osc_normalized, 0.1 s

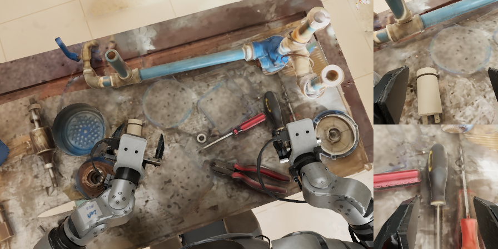R 217 -256 56, 75 -13 -65, -4 -99 15, 53. L 301 62 82, 78 -41 -48, -51 -86 -9, 80. Camera 160 3 761, 19 -6 -98, -30 -95 0

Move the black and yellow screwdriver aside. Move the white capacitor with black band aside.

[0.000, 0.000, 0.000, 0.000, 0.000, 0.000, -0.30, -0.006, 0.026, -0.035, 0.043, 0.026, 0.042, -1.00]
